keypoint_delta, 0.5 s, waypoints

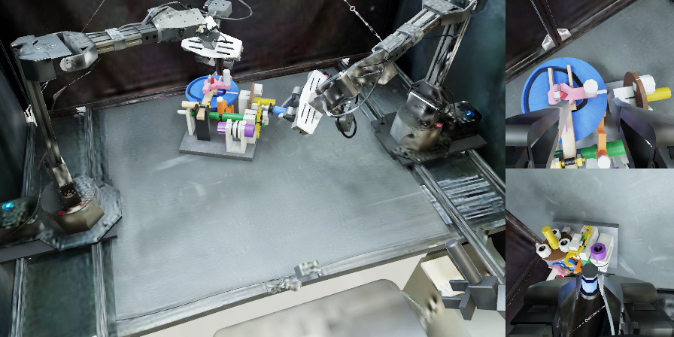R 76 667 788, -50 73 46, -32 34 -88, 17. L -88 649 966, 18 82 54, 95 0 -32, 40. Camera 864, 0 74 67, 100 0 0

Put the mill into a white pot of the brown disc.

R525530551499476520515475555 L500500500504500499496500502
